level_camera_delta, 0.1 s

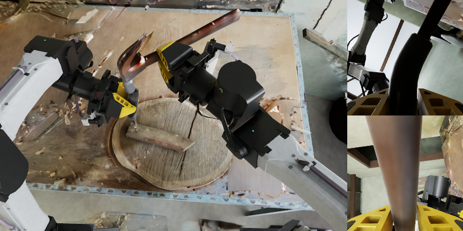R -28 434 320, -71 2 70, -6 99 -8, 21. L -107 553 265, 92 27 -29, 16 41 90, 23. Camera 805, -1 92 39, 100 1 0

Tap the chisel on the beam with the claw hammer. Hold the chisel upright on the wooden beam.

R500485500503500502479 L498504500501500502477
